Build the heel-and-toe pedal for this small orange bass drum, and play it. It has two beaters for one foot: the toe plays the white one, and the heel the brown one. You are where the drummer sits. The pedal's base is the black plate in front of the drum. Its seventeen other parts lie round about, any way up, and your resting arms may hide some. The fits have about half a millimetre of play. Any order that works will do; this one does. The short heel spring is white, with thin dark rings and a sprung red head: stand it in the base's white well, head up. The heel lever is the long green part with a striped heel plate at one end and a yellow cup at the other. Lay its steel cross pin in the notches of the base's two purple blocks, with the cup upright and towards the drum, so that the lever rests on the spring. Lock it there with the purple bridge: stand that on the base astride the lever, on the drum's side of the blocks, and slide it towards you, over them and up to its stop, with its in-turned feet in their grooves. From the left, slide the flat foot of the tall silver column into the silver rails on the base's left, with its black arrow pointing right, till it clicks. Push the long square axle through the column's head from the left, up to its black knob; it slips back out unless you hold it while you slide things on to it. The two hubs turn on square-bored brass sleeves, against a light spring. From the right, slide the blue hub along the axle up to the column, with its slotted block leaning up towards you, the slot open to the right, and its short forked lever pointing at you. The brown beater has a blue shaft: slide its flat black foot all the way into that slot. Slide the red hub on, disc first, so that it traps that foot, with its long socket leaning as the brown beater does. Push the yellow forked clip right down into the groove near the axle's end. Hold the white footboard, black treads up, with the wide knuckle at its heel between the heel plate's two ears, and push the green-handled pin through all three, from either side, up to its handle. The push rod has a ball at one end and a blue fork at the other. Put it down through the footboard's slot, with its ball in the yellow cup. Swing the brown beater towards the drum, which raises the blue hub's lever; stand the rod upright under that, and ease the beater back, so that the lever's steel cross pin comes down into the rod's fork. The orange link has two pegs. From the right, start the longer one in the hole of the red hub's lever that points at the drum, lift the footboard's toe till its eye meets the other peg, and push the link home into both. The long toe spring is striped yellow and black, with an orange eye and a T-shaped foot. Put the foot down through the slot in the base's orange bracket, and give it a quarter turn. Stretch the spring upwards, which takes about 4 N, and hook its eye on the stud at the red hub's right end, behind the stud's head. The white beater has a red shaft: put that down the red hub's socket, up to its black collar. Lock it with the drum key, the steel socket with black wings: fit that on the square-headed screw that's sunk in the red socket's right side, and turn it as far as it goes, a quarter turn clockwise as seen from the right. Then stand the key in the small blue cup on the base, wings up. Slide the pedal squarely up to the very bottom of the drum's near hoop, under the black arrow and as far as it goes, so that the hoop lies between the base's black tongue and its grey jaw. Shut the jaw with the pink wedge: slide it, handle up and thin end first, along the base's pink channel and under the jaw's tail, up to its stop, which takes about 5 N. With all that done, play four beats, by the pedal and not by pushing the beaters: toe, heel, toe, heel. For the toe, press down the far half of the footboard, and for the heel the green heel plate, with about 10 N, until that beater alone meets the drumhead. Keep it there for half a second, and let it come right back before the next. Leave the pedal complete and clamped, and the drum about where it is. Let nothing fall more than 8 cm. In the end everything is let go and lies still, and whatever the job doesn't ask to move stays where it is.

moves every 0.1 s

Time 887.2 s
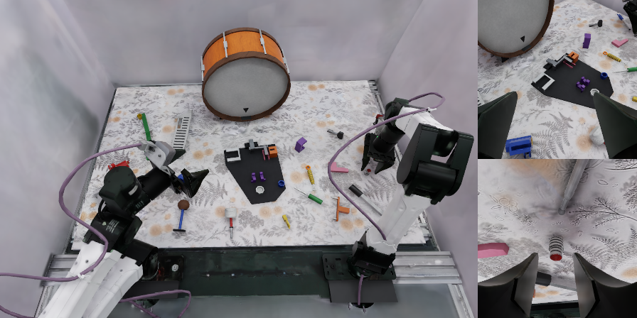C559 R609708362501600502595500469039 L469651342567508574574500432088

R498507494
R498507494
R498507494
R498507493
